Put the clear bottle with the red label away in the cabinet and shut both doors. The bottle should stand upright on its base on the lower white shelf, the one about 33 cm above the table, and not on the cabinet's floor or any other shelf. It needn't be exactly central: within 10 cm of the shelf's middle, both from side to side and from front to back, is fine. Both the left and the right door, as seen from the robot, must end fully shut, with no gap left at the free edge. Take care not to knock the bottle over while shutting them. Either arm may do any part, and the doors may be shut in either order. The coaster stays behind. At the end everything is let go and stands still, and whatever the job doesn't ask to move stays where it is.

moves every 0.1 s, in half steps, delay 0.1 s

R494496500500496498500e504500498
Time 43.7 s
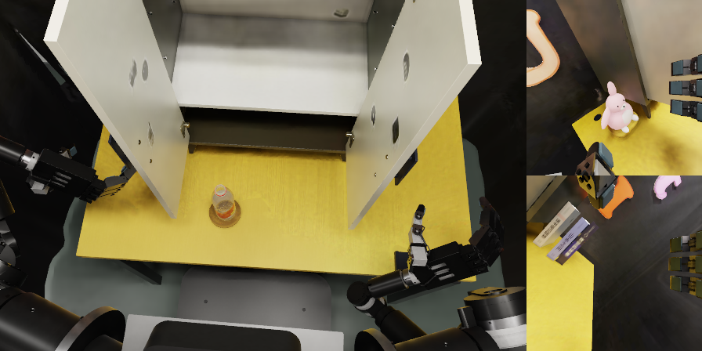C569 R616776329504537593400502504114e608773241 L393772366505534594600497495114e356759302

R474486498503486492500e515498491
R449470492507474483500e529496484
R424462482508462475500e544492475
R401460465508452469500e556488470
R381462443507444465500e566482465
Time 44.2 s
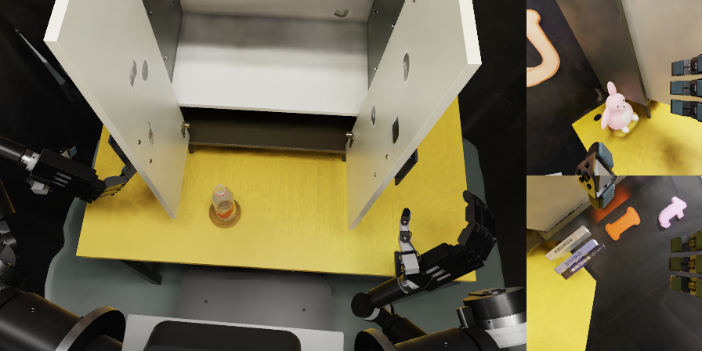C569 R602769326489533594403517482114e614772238 L393772366505534594600497495114e356759302

R369466415509438465500e570478465
R369474387509434465500e570474467
R378484365510434467500e570470469
R392490348510436471500e566468473
R412490338508440475500e560466475
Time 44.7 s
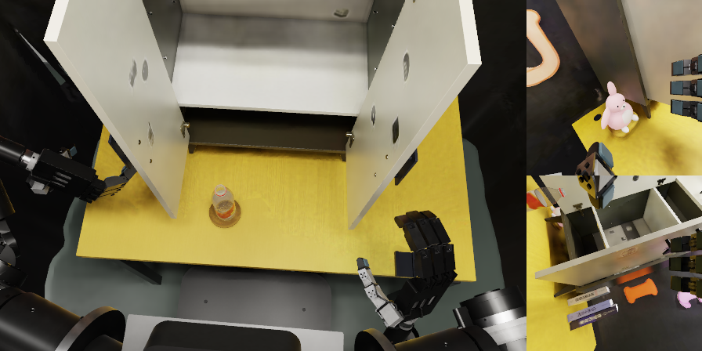C569 R569761298448534578438547438114e632766230 L393772366505534594600497495114e356759302

R434492344507448479500e555466480
R456494363505456486500e545470485
R472494394503466490500e533476490
R487496437500482494500e521484492
R496500476500494498500e508494497
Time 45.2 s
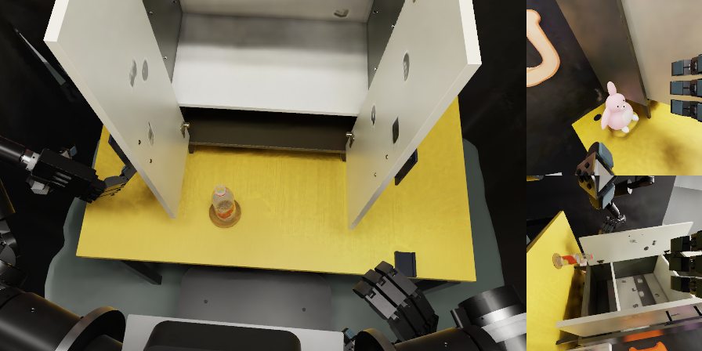C569 R555759264427540555474558423114e643759226 L393772366505534594600497495114e356759302

R500500494
R500500498
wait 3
R496502502498500498500e500500498
R485510519498504496500e492506501
R471518542496510494500e478514502
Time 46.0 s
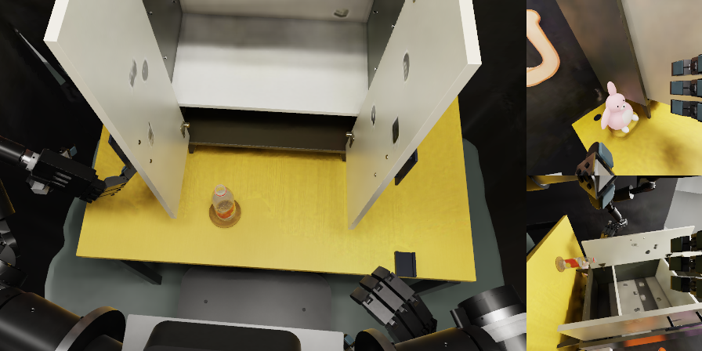C569 R554760263427541554476558422114e643759225 L393772366505534594600497495114e356759302

R457524565491514491500e466520503
R446530584489518489500e458524505
R439536601487522489500e446530508
R436536613483524487500e437532511
R433538623479524488500e433530513
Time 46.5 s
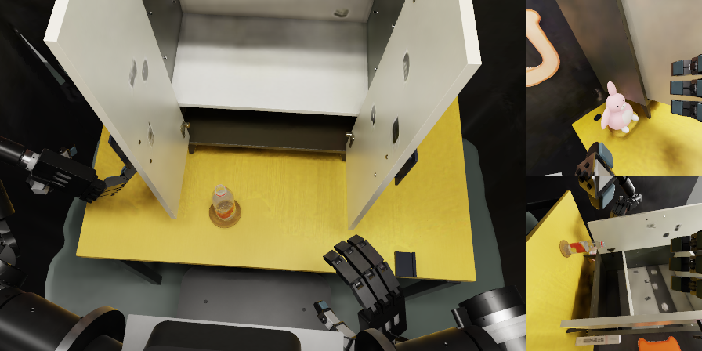C569 R541767285441553560468554422114e633765227 L393772366505534594600497495114e356759302

R431540629477522488500e425530516
R431540629473520488500e419526518
R431538625469518490500e415522520
R431536619467516492500e411518523
R426532608465510493500e412512525
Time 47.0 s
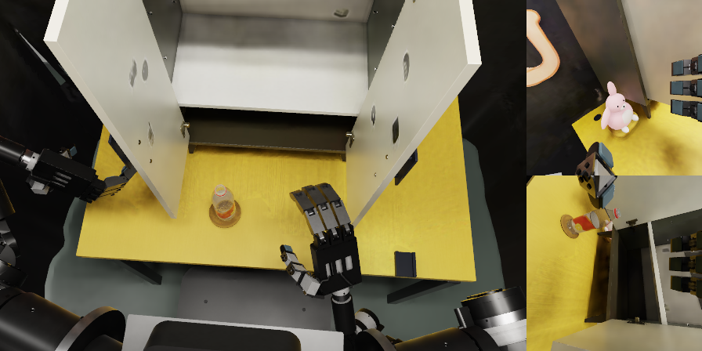C569 R523778319460574555458538418114e612771232 L393772366505534594600497495114e356759302

R423526596466506495500e414506524
R422520580466502499500e414502524
R419512566466496501500e418496524
R415506550468492502500e421492522
R417498538472490504500e427488521
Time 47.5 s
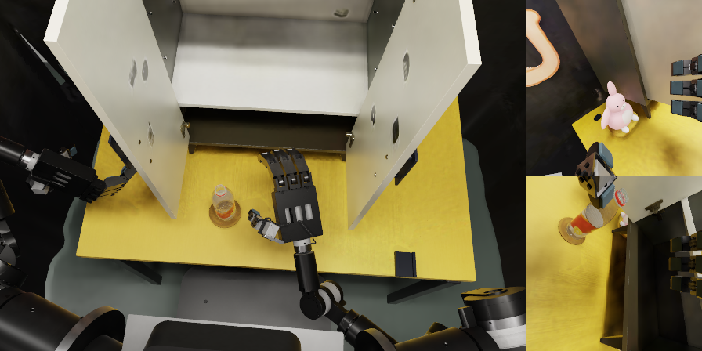C569 R503784343466589530456513411114e590772238 L393772366505534594600497495114e356759302

R418492526476488504500e433486521
R423488516480486503500e443486516
R434484507482486505500e453486514
R446484502486488505500e463488511
R460488501492492505500e473490508
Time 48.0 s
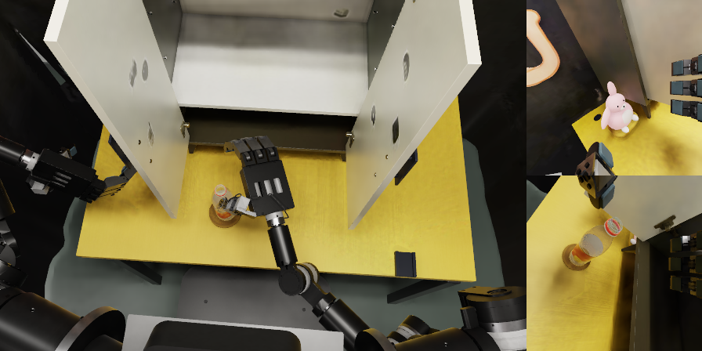C569 R484782348461592508466494406114e574769243 L393772366505534594600497495114e356759302

R478492500496496502500e484494505
R492496499e494498500
hold
hold
hold
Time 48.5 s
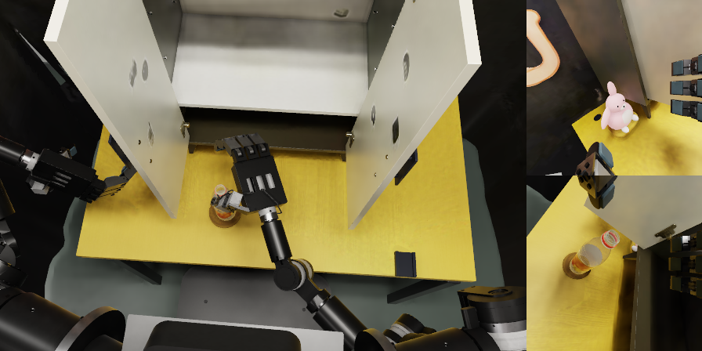C569 R479780348460591504469490405114e571768244 L393772366505534594600497495114e356759302

hold
R492510495500500500480
R485518491500500500480
R483518491500500500505
R489510493
R494514498500500498480
R494522502500500500480
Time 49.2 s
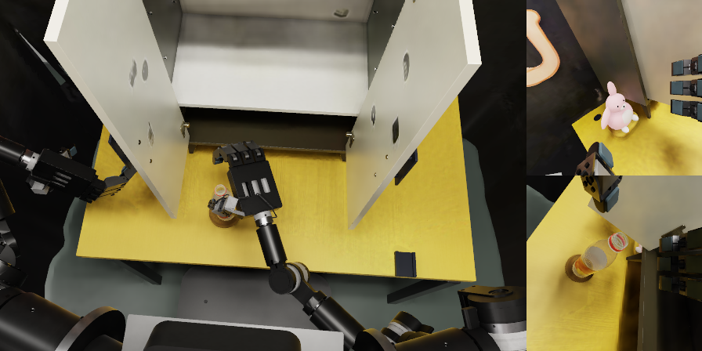C569 R477785347460591503469490406083e570767245 L393772366505534594600497495114e356759302

R494520504
R496518504
R498516504
R500516506
R498514506
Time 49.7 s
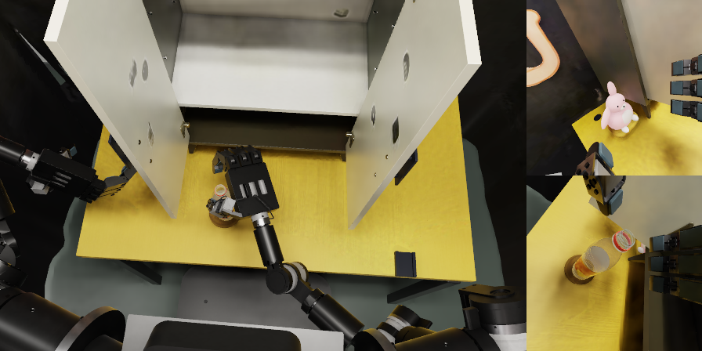C569 R475789347459591503469489405074e570768248 L393772366505534594600497495114e356759302

R498512506
R500510506
R500510504
R500508504
R500506504e507504514
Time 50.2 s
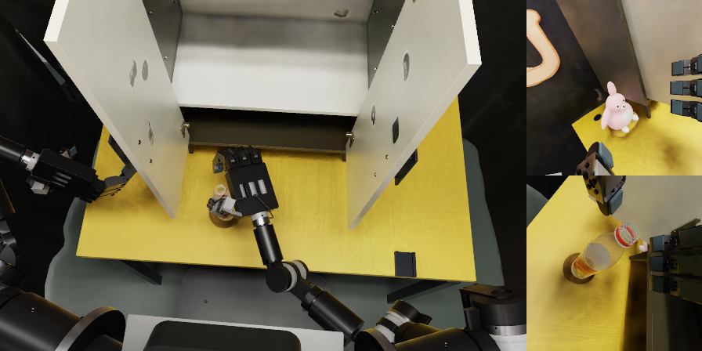C569 R475792349459591503469489405074e570768250 L393772366505534594600497495114e356759302

R500506504
R500506502
R500506504
R500506504
R500504502
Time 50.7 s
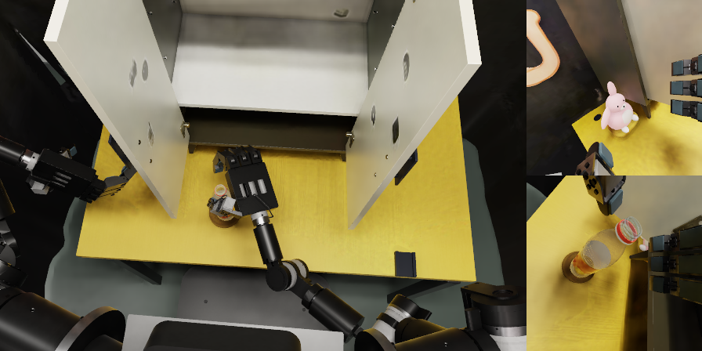C569 R475794349459591503469490405074e571768252 L393772366505534594600497495114e356759302

R500504502
R500504502
R500504502
R500504502
R500504502
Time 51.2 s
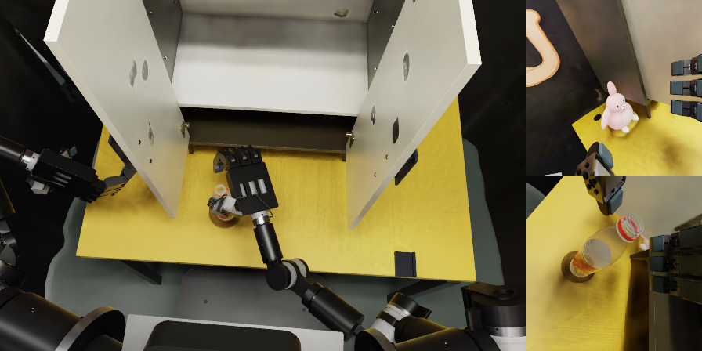C569 R475795350459591503469490405074e571768253 L393772366505534594600497495114e356759302

R500504502
R500504502
R500504502
R500504502
R500504504
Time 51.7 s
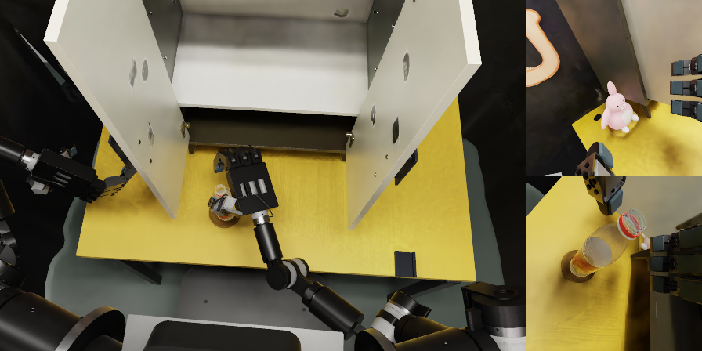C569 R475796350459591503469489405074e571768254 L393772366505534594600497495114e356759302

hold
hold
hold
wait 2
R500500500498500498460
R500500500498500498460
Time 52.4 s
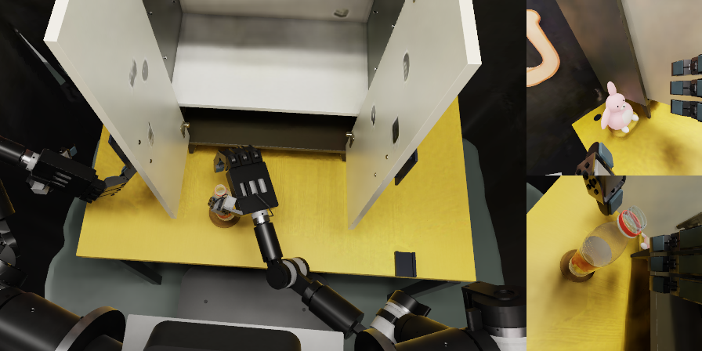C569 R475797351459591503469490405052e571768255 L393772366505534594600497495114e356759302

R500500498500500500489
R500500500500500500483
hold
hold
hold
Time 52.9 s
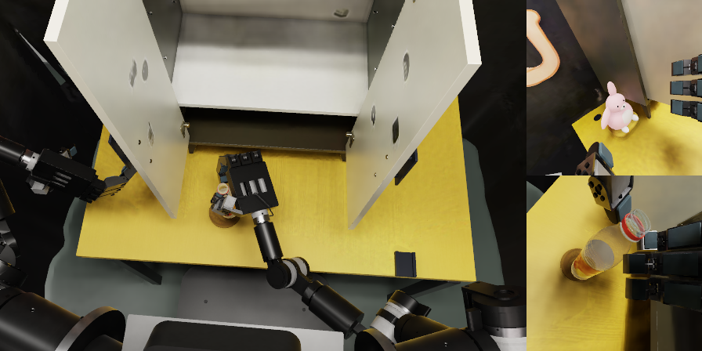C569 R475797351460592503469490405017e570768255 L393772366505534594600497495114e356759302

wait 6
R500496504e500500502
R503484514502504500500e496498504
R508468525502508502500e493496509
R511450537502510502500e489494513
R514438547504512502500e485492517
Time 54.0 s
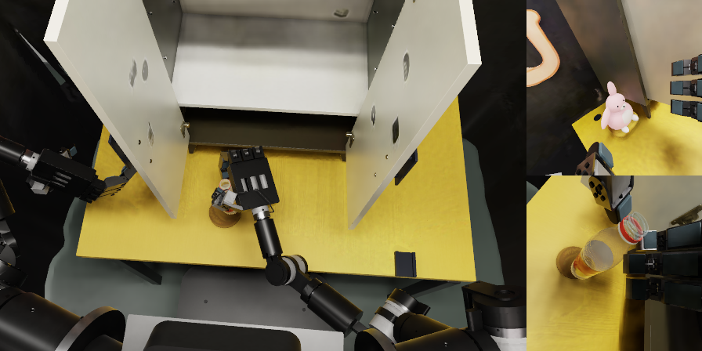C569 R476793355461592505466491407017e569767256 L393772366505534594600497495114e356759302

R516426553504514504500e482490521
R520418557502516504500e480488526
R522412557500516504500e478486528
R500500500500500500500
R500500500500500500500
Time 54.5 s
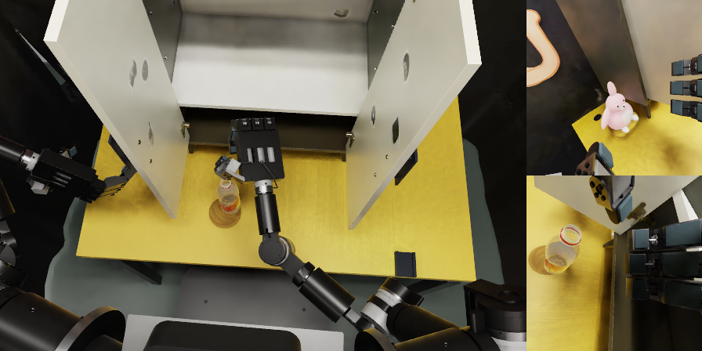C569 R481774367460591513455492411017e565765261 L393772366505534594600497495114e356759302

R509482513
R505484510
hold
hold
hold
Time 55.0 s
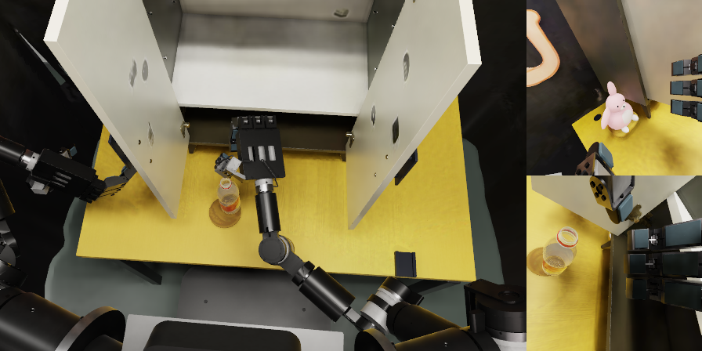C569 R482773369460591513454493412017e565765262 L393772366505534594600497495114e356759302

R497504488500498500540
R494508478498494500540
R494510474498494500521
R494510474498494500509
R494510474498494498500
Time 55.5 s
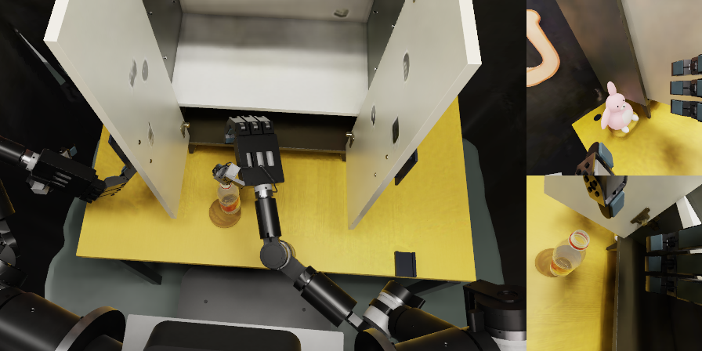C569 R480775364460591510457491410066e567766260 L393772366505534594600497495114e356759302

R497506486
R499512490500496500507e514506505
R497518484500494500506e518508505
R497522484
R497520484500496500500
